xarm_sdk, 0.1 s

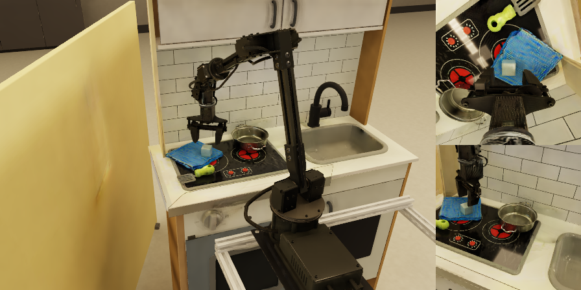R 335 73 57, 1 0 -100, 47 88 0, 49. Camera -497 307 528, 83 -26 -49, -30 -95 0
arm.set_servo_cartesian([335.1, 73.0, 57.0, 179.9, 0.4, 151.8])
arm.set_gripper_position(738)

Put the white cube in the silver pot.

arm.set_servo_cartesian([333.8, 72.1, 55.2, 180.2, 0.0, 151.3])
arm.set_gripper_position(733)
